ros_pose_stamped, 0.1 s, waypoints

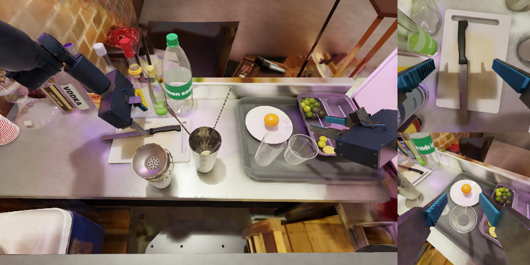R 439 -320 206, 68 39 -62, 50 -87 0, 51. L 543 198 94, 5 -37 -93, -99 -12 -1, 92. Base. Head 0 57. Camera 153 3 618, 54 1 -84, -1 -100 -1
right_pose: {position: {x: 0.4385, y: -0.3198, z: 0.2055}, orientation: {x: -0.869, y: -0.232, z: -0.422, w: 0.110}}
right_gripper: {position: 0.0510}
left_pose: {position: {x: 0.5426, y: 0.1978, z: 0.0945}, orientation: {x: 0.735, y: -0.651, z: 0.145, w: 0.125}}
left_gripper: {position: 0.0917}
base: {forward: 0.0000, left: 0.0000, turn_left: 0.000}
head: {pan: 0.000, tilt: 1.000}

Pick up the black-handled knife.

right_pose: {position: {x: 0.4386, y: -0.3198, z: 0.2060}, orientation: {x: -0.870, y: -0.235, z: -0.418, w: 0.110}}
right_gripper: {position: 0.0504}
left_pose: {position: {x: 0.5426, y: 0.1972, z: 0.0905}, orientation: {x: 0.735, y: -0.651, z: 0.146, w: 0.125}}
left_gripper: {position: 0.0755}
base: {forward: -0.0001, left: 0.0000, turn_left: 0.000}
head: {pan: 0.000, tilt: 0.996}
